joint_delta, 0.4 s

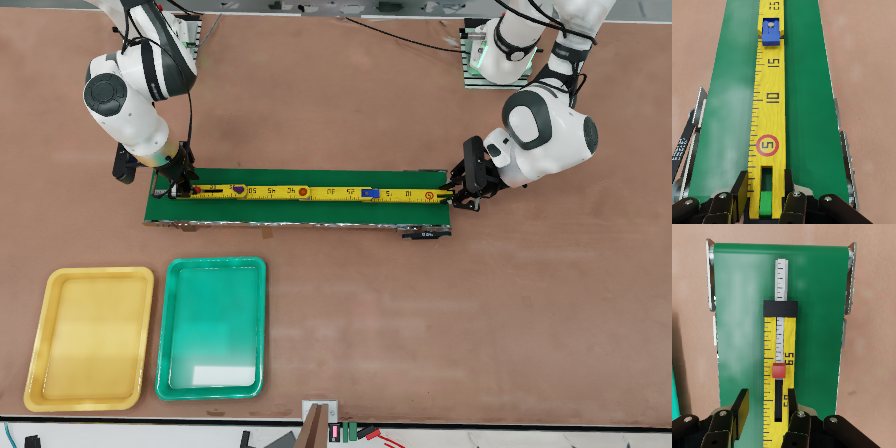R joints 25 3 -3 -135 5 140 109, 473 -319 148, 0 6 -100, -100 0 0, 36. L joints -36 12 21 -137 -63 139 127, 470 301 99, 0 -55 -84, -100 1 0, 34. Camera 865 19 1036, -32 1 -95, -1 100 1

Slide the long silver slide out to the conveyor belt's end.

R497494498474507522492500 L500497501498502497498467
